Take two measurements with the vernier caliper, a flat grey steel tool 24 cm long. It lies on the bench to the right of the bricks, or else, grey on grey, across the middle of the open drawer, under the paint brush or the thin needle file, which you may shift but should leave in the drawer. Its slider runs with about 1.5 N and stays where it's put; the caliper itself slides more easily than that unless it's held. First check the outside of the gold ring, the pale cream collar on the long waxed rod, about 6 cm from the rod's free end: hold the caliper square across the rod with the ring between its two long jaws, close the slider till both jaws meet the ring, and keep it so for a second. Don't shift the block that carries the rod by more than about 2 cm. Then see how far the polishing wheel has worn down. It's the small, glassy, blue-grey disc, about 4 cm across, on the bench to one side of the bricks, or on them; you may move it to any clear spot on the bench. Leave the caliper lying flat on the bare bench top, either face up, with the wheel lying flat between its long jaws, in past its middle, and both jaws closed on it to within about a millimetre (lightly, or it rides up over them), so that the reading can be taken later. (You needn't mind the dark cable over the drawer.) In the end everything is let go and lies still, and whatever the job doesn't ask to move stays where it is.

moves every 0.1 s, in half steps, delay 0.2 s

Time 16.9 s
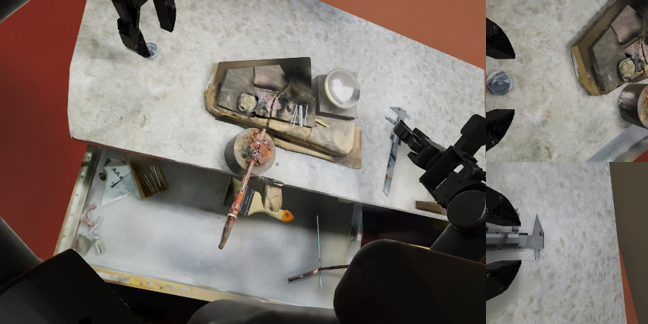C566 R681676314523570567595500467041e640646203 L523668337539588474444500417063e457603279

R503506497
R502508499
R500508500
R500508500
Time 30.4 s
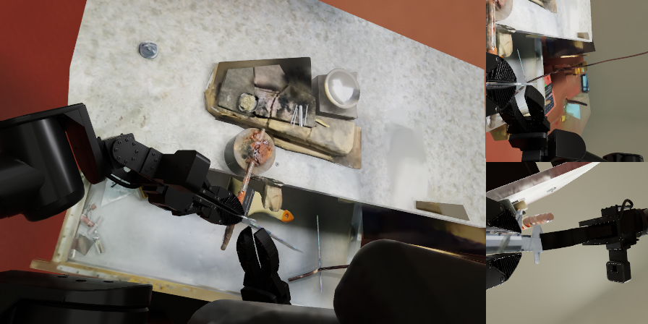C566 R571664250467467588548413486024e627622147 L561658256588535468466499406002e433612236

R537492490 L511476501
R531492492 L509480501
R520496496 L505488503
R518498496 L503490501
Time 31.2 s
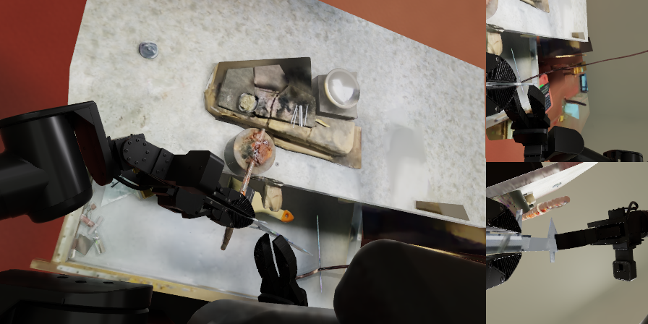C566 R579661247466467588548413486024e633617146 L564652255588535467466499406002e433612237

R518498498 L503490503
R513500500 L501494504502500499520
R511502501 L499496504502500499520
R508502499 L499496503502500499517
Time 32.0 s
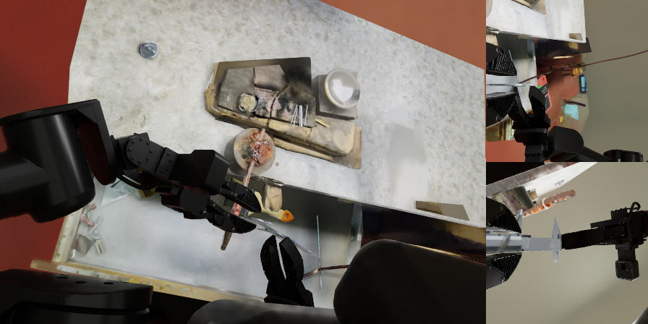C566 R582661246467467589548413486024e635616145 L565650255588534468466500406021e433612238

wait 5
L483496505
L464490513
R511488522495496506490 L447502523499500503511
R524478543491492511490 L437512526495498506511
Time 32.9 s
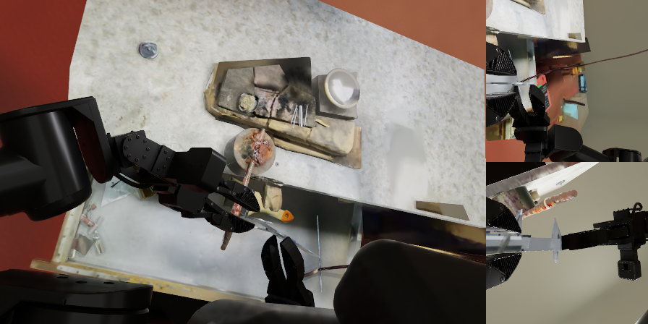C566 R582661246467467589548413486024e636616146 L563649256588534467465500406021e432609238

R533462563486484521490 L429536535486494515508
R536456573478478530490 L425550541478492522500
R534448581477474533490 L423560554477488526500
R533446584474474531490 L424562564478486530500
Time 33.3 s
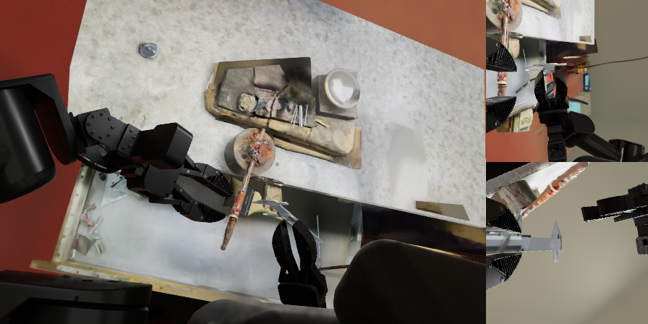C566 R588657256465473590559419499024e644615149 L550653262586537466467491406031e428599238

R525446584474476531490 L429552579485484532511
R517446581472478530490 L435540592491480530511
R505446576469478529490 L442522602499478530522
R498446574467480527490 L446512607503476530517
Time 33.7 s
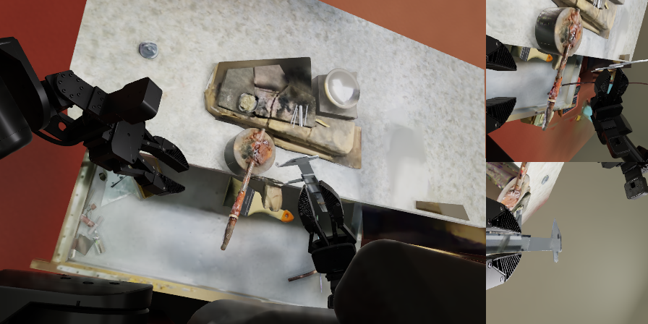C566 R595649273456483588575438525024e660612160 L535664275580551469482471406036e428596240

R484446574464482526490 L454494611509474529526
R472446572464482524490 L457486615511472528519
R457444570463486522490 L457478615512474525527
R448444573460488519490 L457474616514474525519
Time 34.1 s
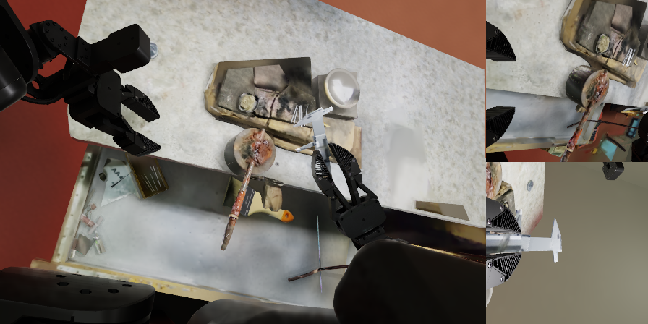C566 R596641289448498586581466548024e672606173 L523667295571568483505471404061e429597244

R428444571461492515490 L455478617515476527519
R420444572461494510490e493570597 L455480615513478527511
R406450568464498507490 L458492604510482530506
R401450571468502504490 L458498597510486532500
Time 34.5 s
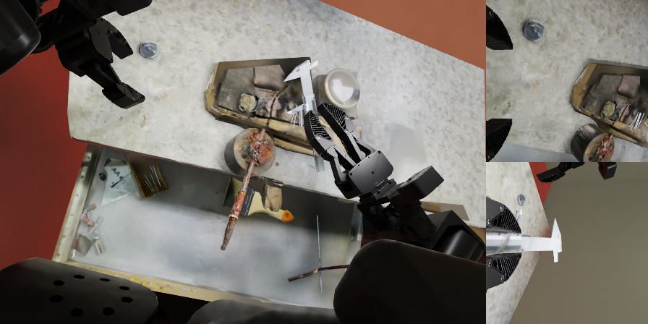C566 R586636304444520580581495558024e676608189 L513664319557582502527483405086e433600251

R385468568468504500490e396618707 L467506582507494529500
R377480569469504495490e367592721 L472512570506500525500
R378500560472504492490 L480516550504502518500
R393522553475506489490 L485516538502502512500
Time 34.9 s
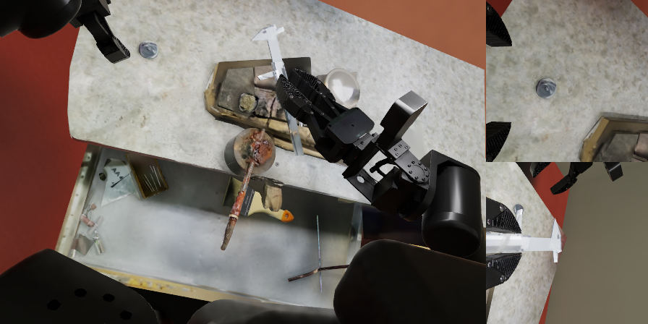C566 R570634316448542575585512552024e663628216 L504663338538592512537496407090e440602263

R407554536477506486490 L493512519500502506500
R414570527481506485490 L499508504
R427582515483506486490 L501506497
R435586508485506486490 L501504497
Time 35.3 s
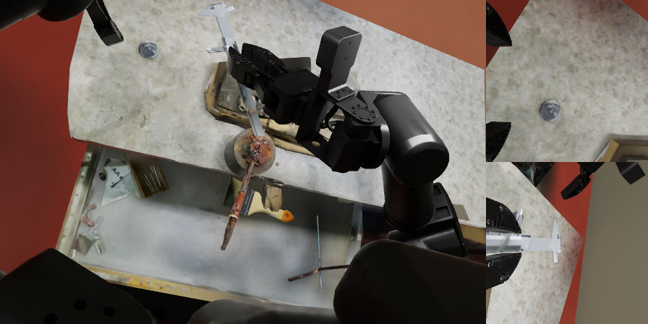C566 R551642325458559569589512544024e639635243 L502665344532594513537500407090e444601268

R449584504490504488490 L501504497
R456578499493502490490 L501506497
R467568496493502492490e486496509 L501504497
R471556495494502495490e494492513
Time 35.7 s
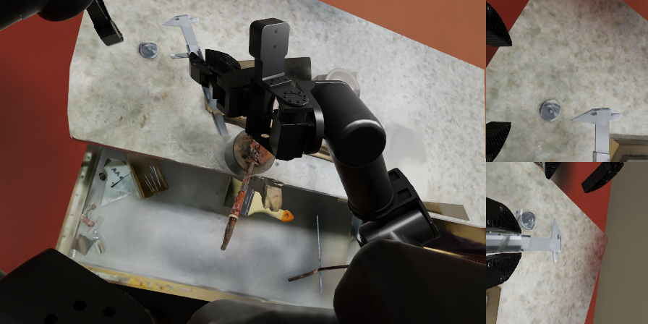C566 R541659328467568566592507539024e627637248 L502665344531594513537500407090e444601268

R483540499498500494490
R487532498
R487512500
R491502499
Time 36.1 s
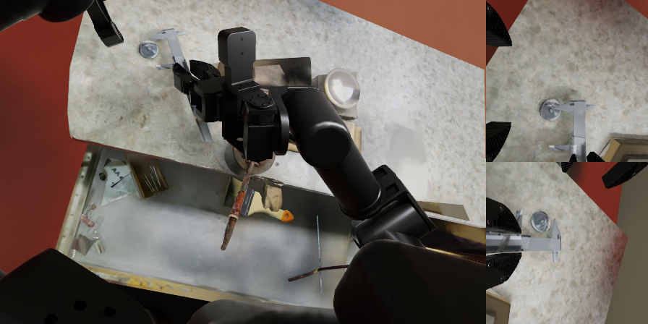C566 R537670327471572564593504537024e625637249 L502665344531594512536500407090e444601268

R494498500
R494496500
R494496500
R494496500
R496498499
hold
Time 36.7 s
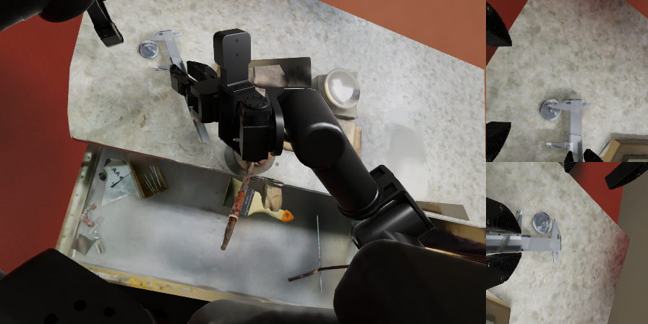C566 R536671327471572564593504538024e624637249 L502665344531594512536500407090e444601268

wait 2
R497502503
R494506508501500497490
R495508510
R494508508e507486517
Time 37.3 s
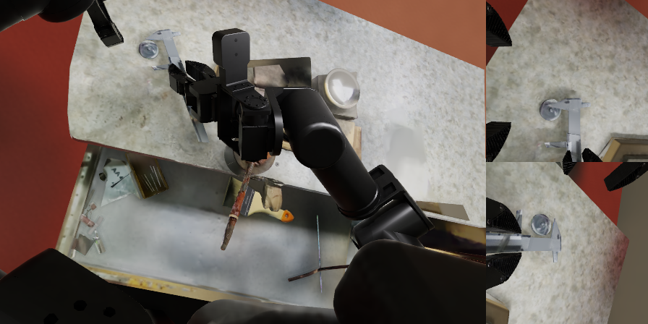C566 R535671328471571564592504538024e624637249 L502665344531594512536500407090e444601268

R495510510501500497490e510482520
R501510510
R499510509
R497510511501500497490
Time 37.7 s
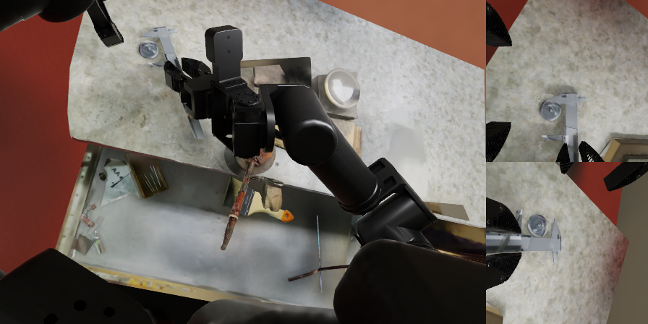C566 R534672329472571564592502538024e624635252 L502665344531594512536500407090e444601268

R497508509
R495510506501498497490e509486514
R497512505e511486515
R504512505
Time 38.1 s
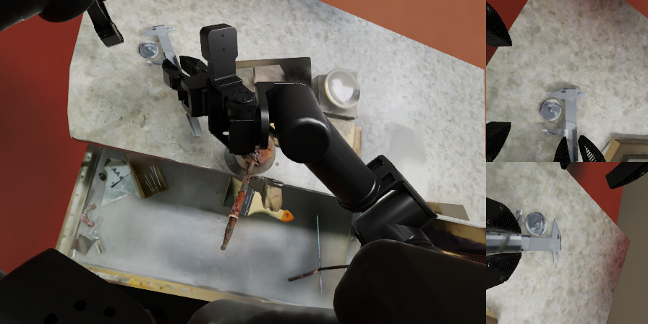C566 R533674331472571565592501538024e623634253 L502665344531594512536500407090e444601268

R506514505
R503514503
R504516501
R504512499
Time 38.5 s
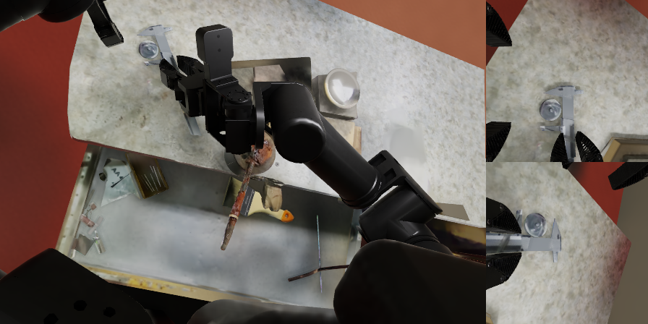C566 R532676332472571565592500539024e624632255 L502665344531594512536500407090e444601268

R504512499e511490509
R504510501e514488510
R507508502
R504508501
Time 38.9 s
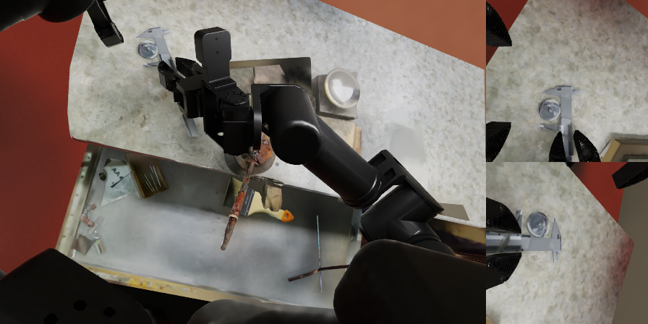C566 R532678332472571565592501539024e624632255 L502665344531594512536500407090e444601268

R504510501
R500500500
R500500500500500500490
hold
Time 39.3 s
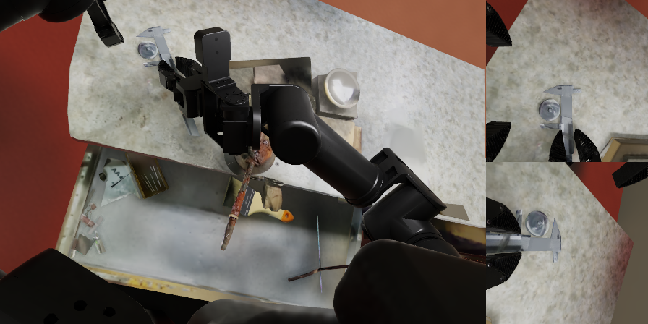C566 R532678332472571565592501539024e625631256 L502665344531594512536500407090e444601268

hold
hold
hold
hold
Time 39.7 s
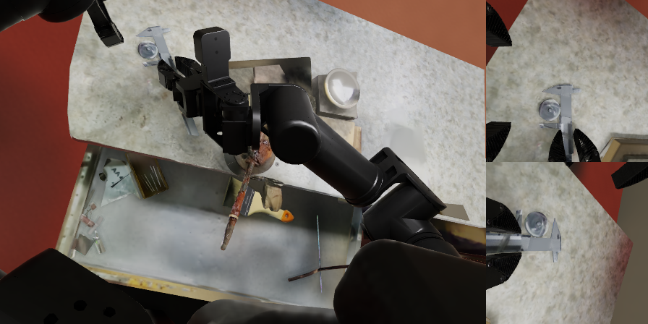C566 R532678332472571565592501539024e625631256 L502665344531594512536500407090e444601268

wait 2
R503500501
R504500501
R504500501500500500515
R503500501500500500515
R501500502500500500513
R501500502500500500506
hold
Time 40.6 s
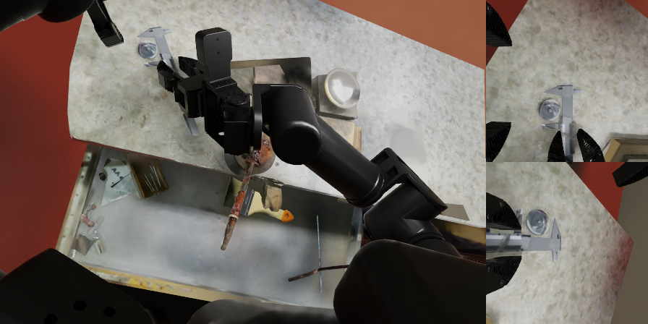C566 R533678332472571565592501539034e626631256 L502665344531594512536500407090e444601268

hold
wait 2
R501486497
R503474495
R508458493 L518508498
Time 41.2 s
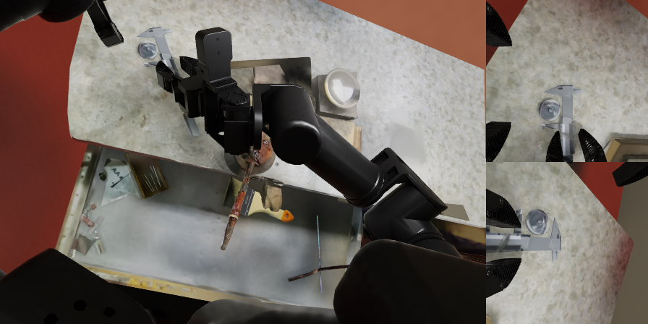C566 R533678332472571565592501539037e626631256 L502665344531594512536500407090e444602268

R516450491e523482512 L537516499500498500500
R536442487e540480506 L559524494499496498500
R553438483 L565528492
R569444480 L569528493499498498500
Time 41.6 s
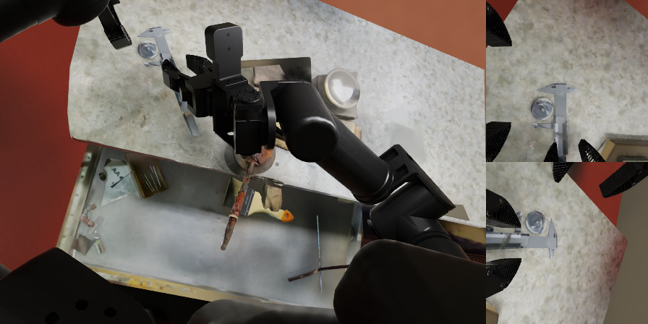C566 R535670330472571564592501539037e629629257 L506668344531594513538501407090e447604270

R577446480 L566526496499496498500
R576456480 L553526496
R566462483 L542522499
R550474486 L526516502
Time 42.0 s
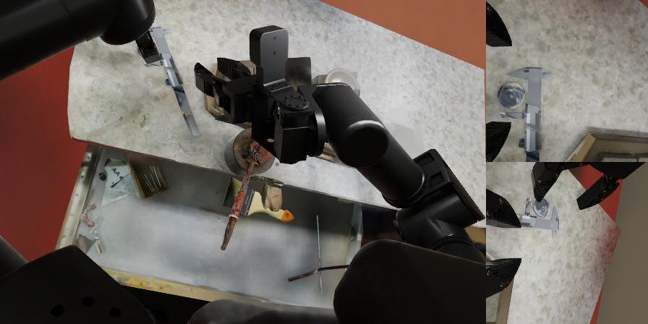C566 R549660326472571565592501539037e641625254 L520674342531594513539500408090e455610273

R540480487 L518514498
R520490491 L506510500
R507496496 L502506499
R499502498 L498502501
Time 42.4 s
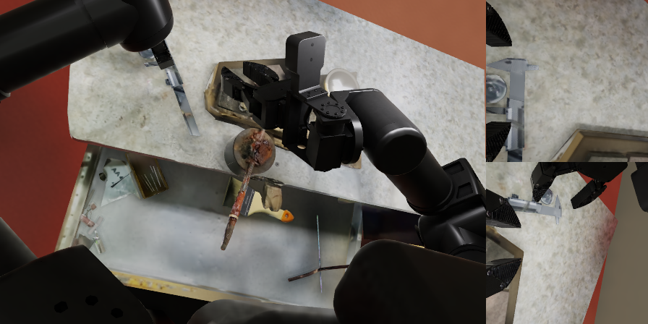C566 R558655323472571565592501539037e649623251 L525676343532594514540500408090e459613275

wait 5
L497506499
L497512497500502500500
L497514497
L497514497
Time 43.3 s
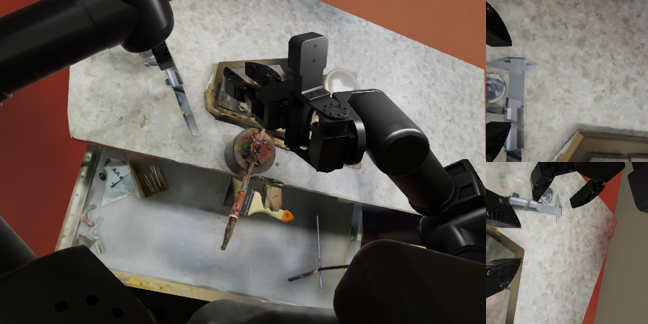C566 R559654323472571565592501539037e650622251 L525677342532594513540500408090e459614275

L497514499
L498514501
L500510500
L502508499
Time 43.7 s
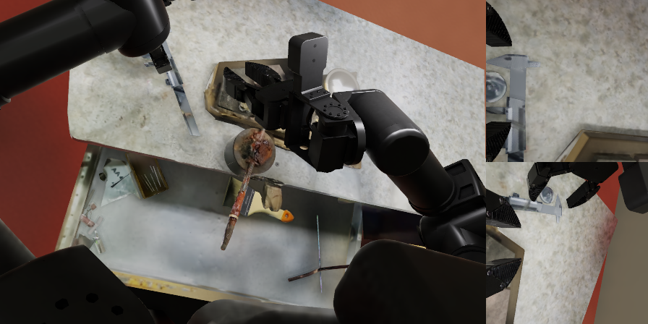C566 R559654323472571565592501539037e650623251 L525680342532594513539500408090e459615274

L502506499
L501508502
L501508502
L500506500
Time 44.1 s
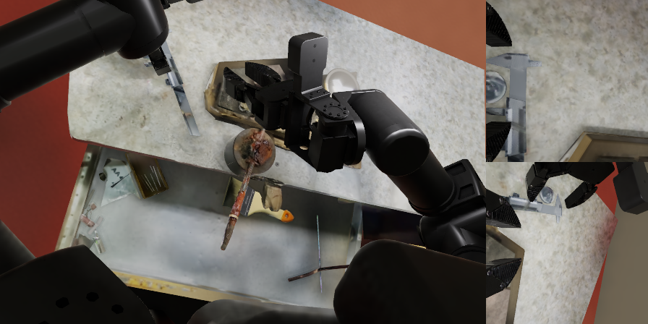C566 R559654323472571565592501539037e650623251 L525682342532594513539500408090e459615273

L502506499e497492503
L502508499e497492503
L500500500
L500500500
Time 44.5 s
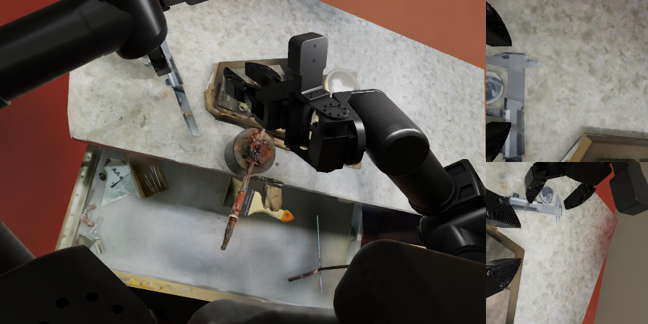C566 R559654323472571565592501539037e650623251 L525683342532594514539500408091e459615273

hold
hold
L499498498500500500491
L499494498500500500491
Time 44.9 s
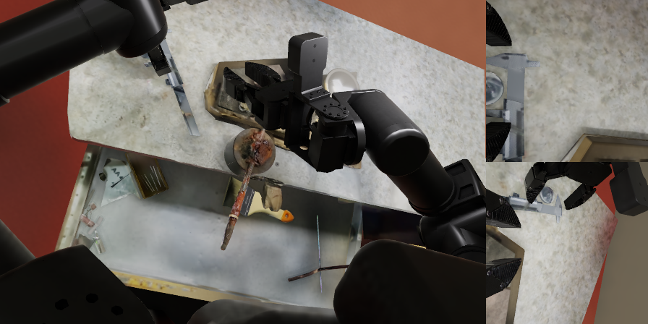C566 R559654323472571565592501539037e650623251 L525683342532594514539500408091e459614274

L499492496500500500485
L497492499499500498488
L496494499499500498484
L496494499500500500488
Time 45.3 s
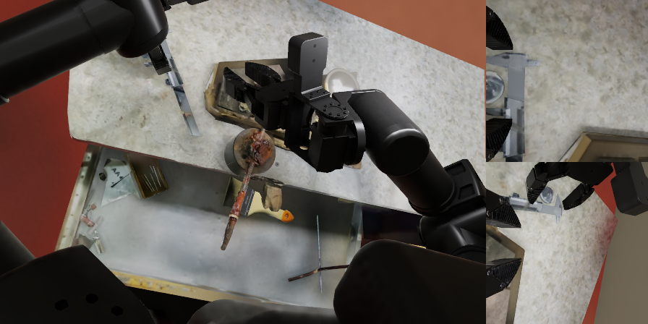C566 R559654323472571565592501539037e650623251 L525682342532594514539500408082e458614274

L497496499500500500484
L499496496500500500488
L499498496500500500492
hold
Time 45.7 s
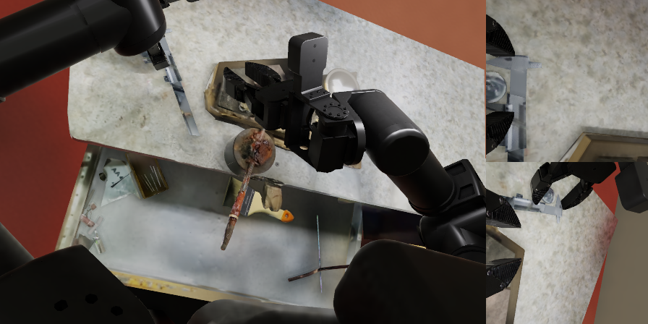C566 R559654323472571565592501539037e650623251 L525681342532594514539501408067e458614274

hold
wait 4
L499502498498500501495
L499502498498500501505
hold
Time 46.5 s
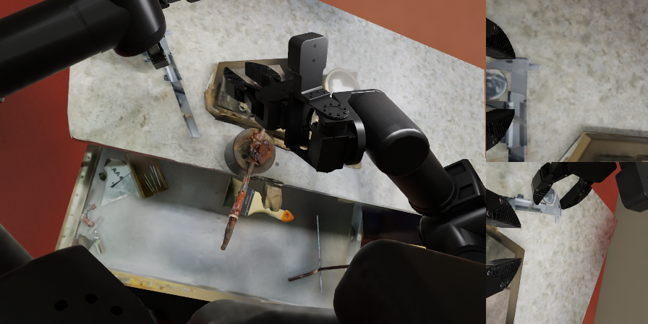C566 R559654323472571565592501539037e650623251 L525681342532594514539501408063e457614274

hold
hold
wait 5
L501502497500500500516
L501502497500500500516
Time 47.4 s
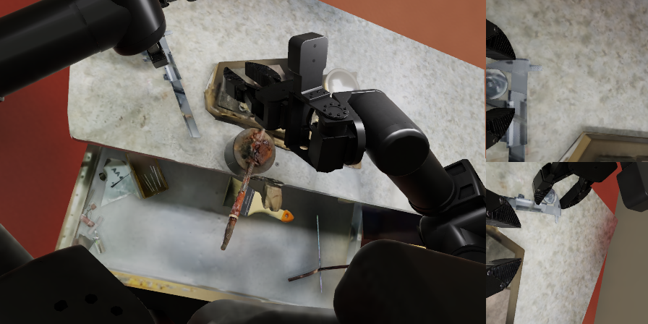C566 R559654323472571565592501539037e650623251 L524681342532594514539500408060e458613274

L502500499500500500513
L499498504502500499505
L502496506
L500496506
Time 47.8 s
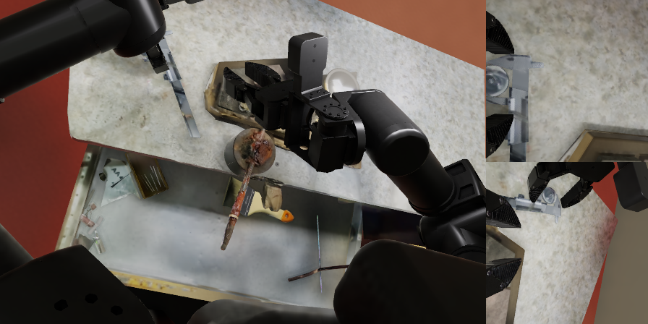C566 R559654323472571565592501539037e650623251 L525681341532594513539499408075e458614274

L499496504
L499496504
L499482503
L496466499
L489450497500500500507
L484444497500500500507
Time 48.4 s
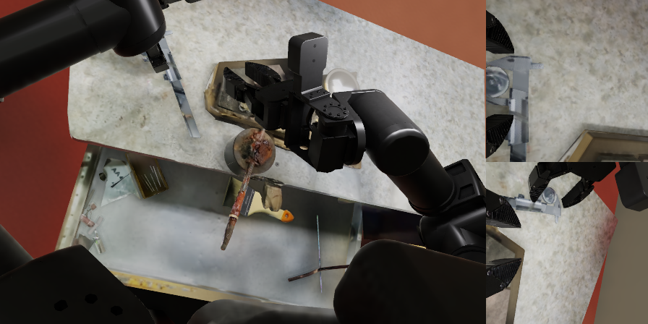C566 R559654323472571565592501539037e650623251 L524680341532594513539500408076e457613274

L480438496502500499508
L479436492
L486458496
L496482501
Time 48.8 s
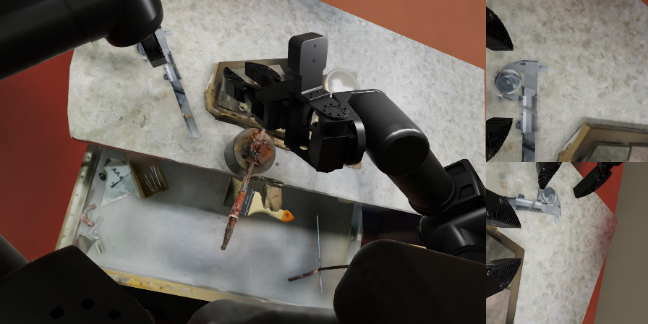C566 R559654323472571565592501539037e650623251 L521670340532594513539499408083e454608274

hold
hold
hold
hold
